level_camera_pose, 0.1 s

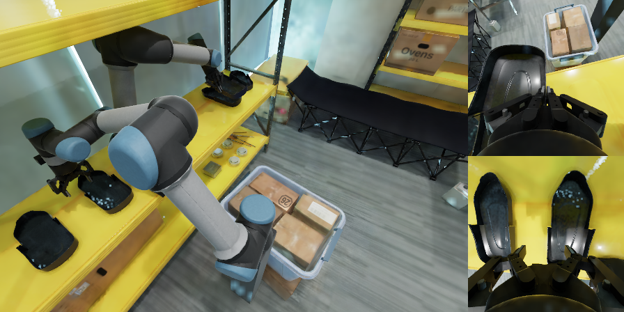R -611 707 506, -4 100 -6, 51 7 86, 80. L -83 649 1158, 42 87 -24, -71 15 -69, 4. Camera 848, 0 72 69, 100 0 0
R347677376496600494551507586080 L479662540542587476429515431004

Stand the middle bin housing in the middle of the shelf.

R347674376496600494551507586085 L479662540542587476429515431000
